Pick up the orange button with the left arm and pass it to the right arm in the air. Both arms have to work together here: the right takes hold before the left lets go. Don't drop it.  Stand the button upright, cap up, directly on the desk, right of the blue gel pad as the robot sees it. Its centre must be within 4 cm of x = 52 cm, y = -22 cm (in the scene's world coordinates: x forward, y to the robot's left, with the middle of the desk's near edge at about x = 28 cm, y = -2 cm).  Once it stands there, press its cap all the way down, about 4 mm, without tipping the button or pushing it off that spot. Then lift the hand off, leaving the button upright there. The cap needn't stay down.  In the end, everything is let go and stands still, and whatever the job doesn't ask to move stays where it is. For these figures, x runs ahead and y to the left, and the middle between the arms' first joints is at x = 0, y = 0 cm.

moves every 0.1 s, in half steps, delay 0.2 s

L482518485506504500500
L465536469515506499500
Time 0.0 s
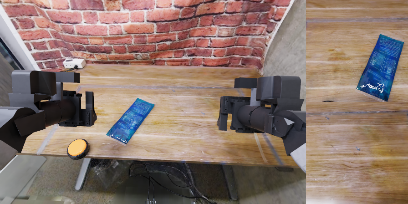C546 R566603321505569572600500494074 L441597328504566575600502493075

L466538467513506500500
L466544467515510499500
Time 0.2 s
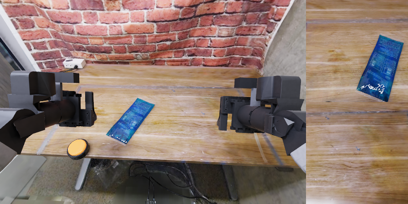C546 R566603321505569572600500494074 L440598327505564577600502492075

L469542476518516498500
L462558466520518498500
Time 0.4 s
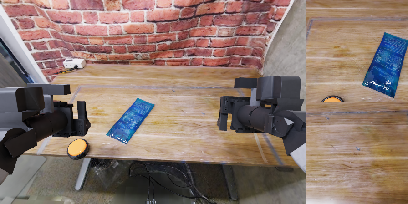C546 R566603321505569572600500494074 L436601323504562579600502494075

L475544474515516499500
L482538478516520499500
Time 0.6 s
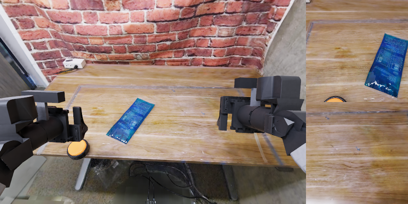C546 R566603321505569572600500494074 L432605320505558581600502493075

L481540479521522500500
L466556467522520497500
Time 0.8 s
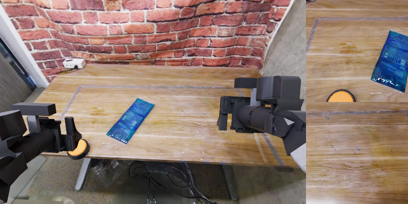C546 R566603321505569572600500494074 L428608317506555583600501492075

L479546473516518497500
L487542479518524498500
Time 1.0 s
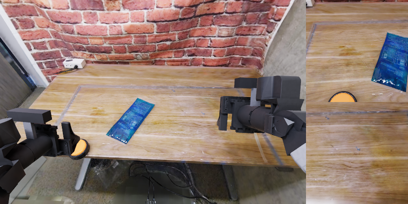C546 R566603321505569572600500494074 L425611315508551586599501490075

L485540480523526499500
L472556467525524498500
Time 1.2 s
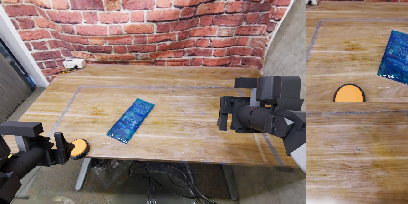C546 R566603321505569572600500494074 L421616311509548587599501490075

L486544475518520498500
L493544483520524498500
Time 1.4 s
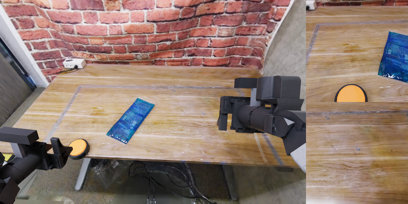C546 R566603321505569572600500494074 L418619309511543589599501487075

L492544488523526499500
L479556480522522497500
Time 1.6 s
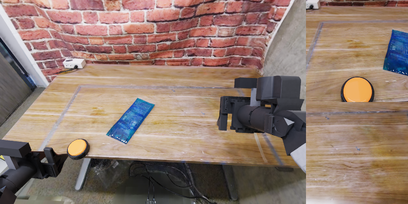C546 R566603321505569572600500494074 L415623307513540591599500486075

L485550480520520498500
L499534496521522501500
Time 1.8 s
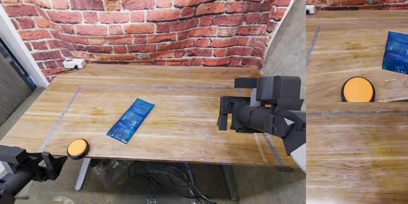C546 R566603321505569572600500494074 L412627305516535592599499483075

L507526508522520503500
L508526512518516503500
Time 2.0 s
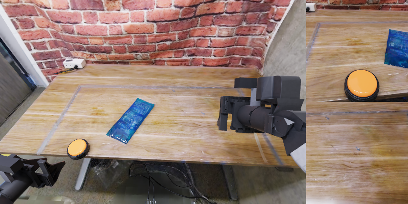C546 R566603321505569572600500494074 L409631303519532593598498481075

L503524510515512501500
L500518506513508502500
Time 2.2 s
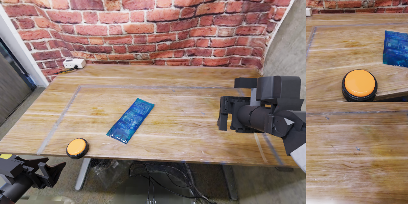C546 R566603321505569572600500494074 L410634304523528593597499476075

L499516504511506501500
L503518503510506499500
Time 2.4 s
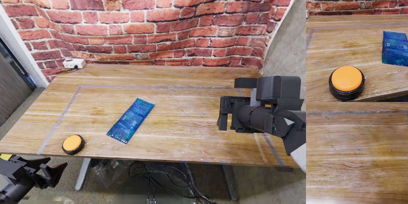C546 R566603321505569572600500494074 L409635305525526593597500474075

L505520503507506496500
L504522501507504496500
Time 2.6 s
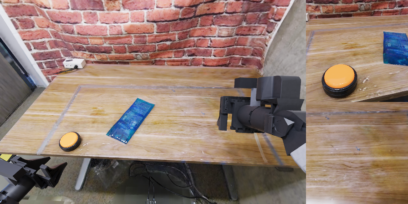C546 R566603321505569572600500494074 L408636306526524594596502473075

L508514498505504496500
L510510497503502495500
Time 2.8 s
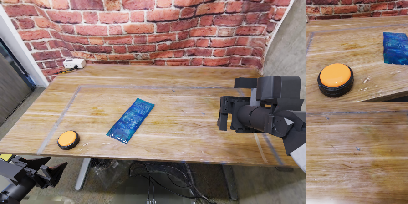C546 R566603321505569572600500494074 L408638306526522594596503472075

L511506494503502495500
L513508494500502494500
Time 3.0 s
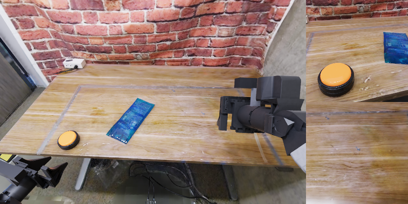C546 R566603321505569572600500494074 L408638307527521594596503472075

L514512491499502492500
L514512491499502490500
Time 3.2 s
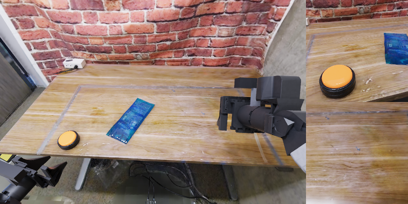C546 R566603321505569572600500494074 L407638307526520594596505472075

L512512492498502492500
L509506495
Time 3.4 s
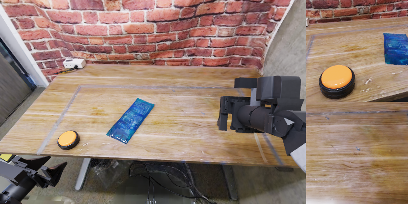C546 R566603321505569572600500494074 L408638307527520594596504472075

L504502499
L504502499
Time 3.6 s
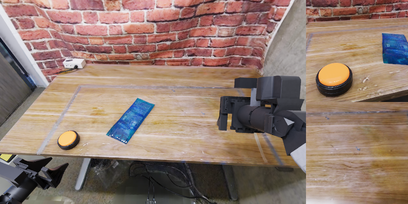C546 R566603321505569572600500494074 L409639306528520594596502471075

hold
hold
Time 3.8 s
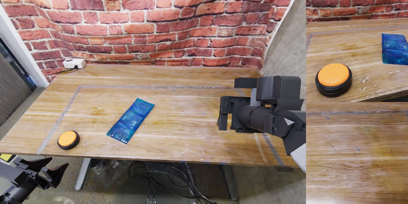C546 R566603321505569572600500494074 L409639306528519594596502471075

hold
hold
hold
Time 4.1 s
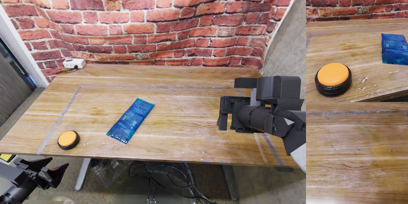C546 R566603321505569572600500494074 L409639306528520594596501471075

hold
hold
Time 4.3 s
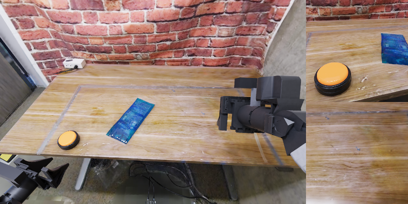C546 R566603321505569572600500494074 L409639306528520594596501471075

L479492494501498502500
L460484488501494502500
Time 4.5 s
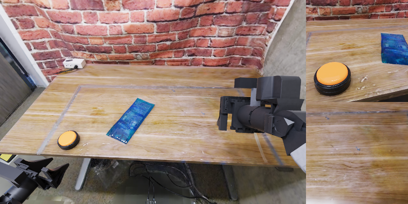C546 R566603321505569572600500494074 L409639306528520594596500471075

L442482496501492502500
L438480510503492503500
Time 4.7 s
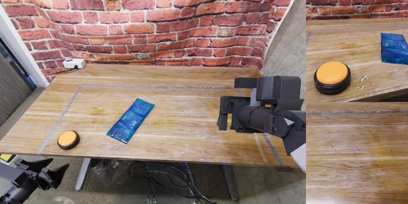C546 R566603321505569572600500494074 L408640305528520594596500472075

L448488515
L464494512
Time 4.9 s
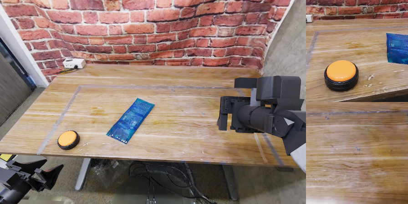C546 R566603321505569572600500494074 L403638305524520595597501475075

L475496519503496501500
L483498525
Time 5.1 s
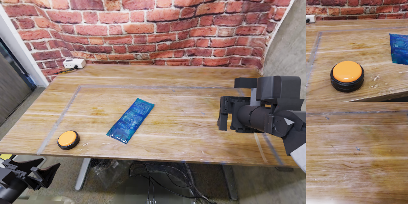C546 R566603321505569572600500494074 L401638305524520595597500476075

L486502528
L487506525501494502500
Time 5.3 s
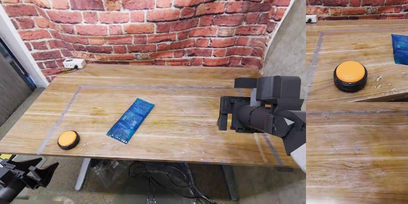C546 R566603321505569572600500494074 L399638306523520595597500476075

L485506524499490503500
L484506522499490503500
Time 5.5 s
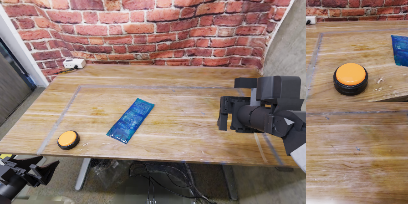C546 R566603321505569572600500494074 L399638308524519595597500475075

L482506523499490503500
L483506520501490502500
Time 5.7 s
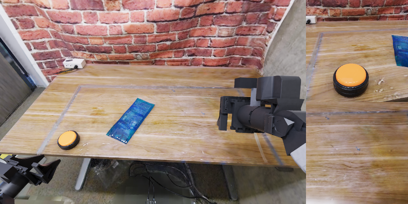C546 R566603321505569572600500494074 L400639309524519595597500476075

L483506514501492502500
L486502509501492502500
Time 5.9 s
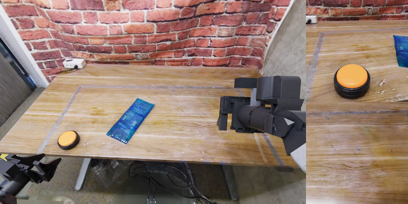C546 R566603321505569572600500494074 L399639311523520595597500477075

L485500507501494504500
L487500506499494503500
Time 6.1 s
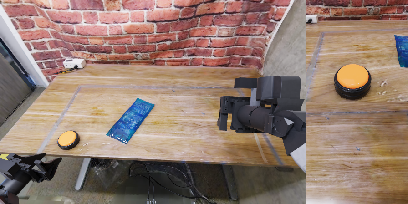C546 R566603321505569572600500494074 L399640311522519596597500477075

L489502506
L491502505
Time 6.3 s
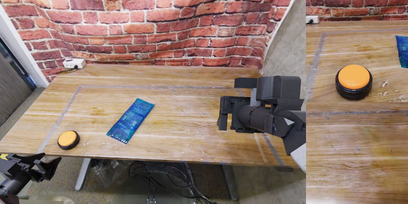C546 R566603321505569572600500494074 L399639312521519596598501478075

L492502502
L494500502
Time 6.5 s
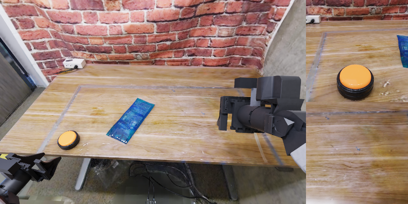C546 R566603321505569572600500494074 L398640312520520596598501479075

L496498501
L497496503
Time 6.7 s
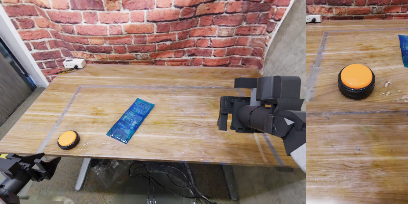C546 R566603321505569572600500494074 L398640312519520596598500480075

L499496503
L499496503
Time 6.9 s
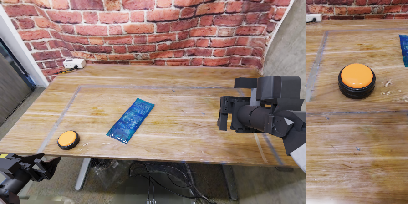C546 R566603321505569572600500494074 L398640312519520596598500480075

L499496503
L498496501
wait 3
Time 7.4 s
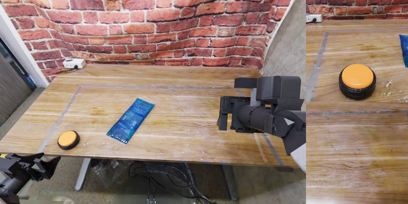C546 R566603321505569572600500494074 L397640312519520596598501480075

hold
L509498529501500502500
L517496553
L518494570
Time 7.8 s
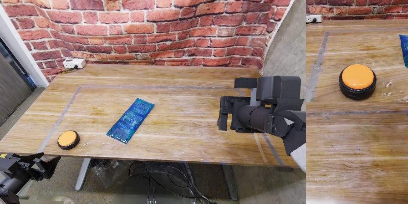C546 R566603321505569572600500494074 L398640313519520596598501480075

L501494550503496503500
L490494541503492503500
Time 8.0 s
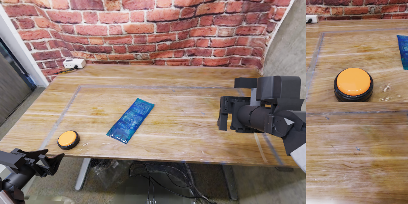C546 R566603321505569572600500494074 L401640317522521595597501477075

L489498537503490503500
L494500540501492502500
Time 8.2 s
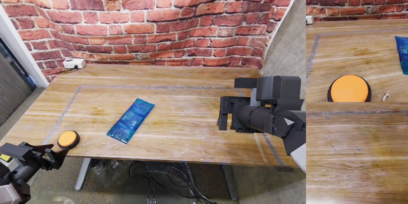C546 R566603321505569572600500494074 L402639321523521595597501476075

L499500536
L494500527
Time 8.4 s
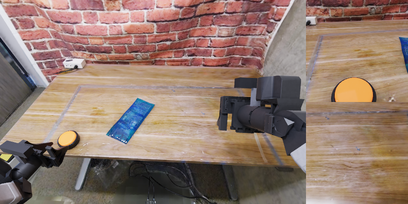C546 R566603321505569572600500494074 L402639324521521595597502478075

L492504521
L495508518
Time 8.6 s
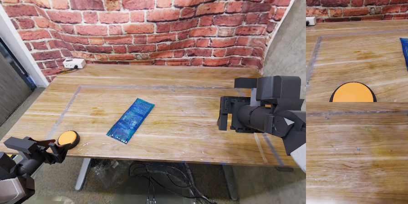C546 R566603321505569572600500494074 L403639327521521596597503478075

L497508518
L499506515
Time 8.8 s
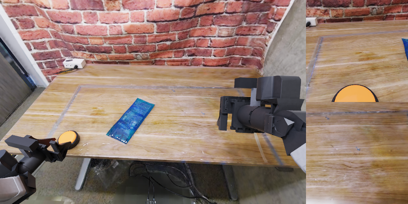C546 R566603321505569572600500494074 L402639328520521596598503479075

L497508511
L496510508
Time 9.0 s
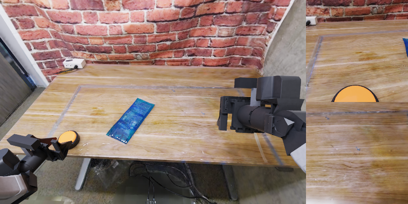C546 R566603321505569572600500494074 L403640330520521596598502479075

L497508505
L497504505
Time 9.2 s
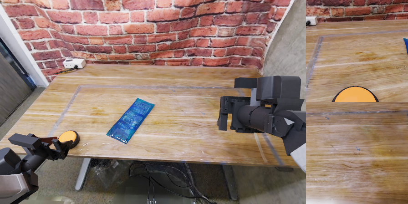C546 R566603321505569572600500494074 L403641330520521596598503479075

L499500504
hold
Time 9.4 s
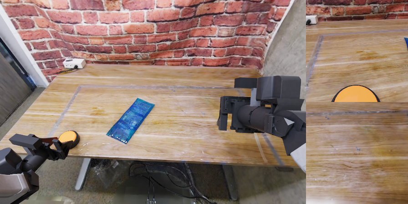C546 R566603321505569572600500494074 L402641330519521596598502480075

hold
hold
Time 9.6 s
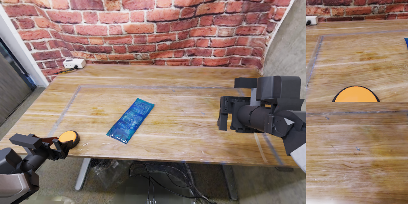C546 R566603321505569572600500494074 L402641331519521596598503480075

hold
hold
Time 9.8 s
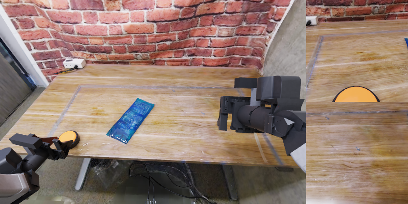C546 R566603321505569572600500494074 L402641331519521596598503480075

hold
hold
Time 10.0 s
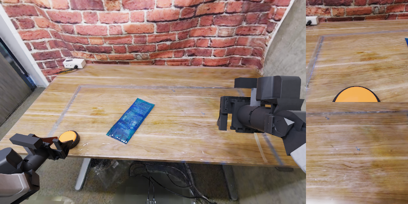C546 R566603321505569572600500494074 L402641331519521596598503480075

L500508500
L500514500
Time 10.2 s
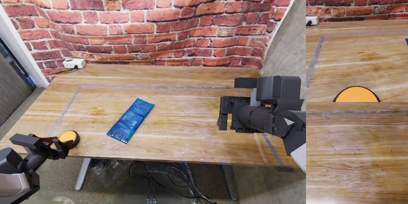C546 R566603321505569572600500494074 L402641331519521596598503480075

L500520500
L501514502
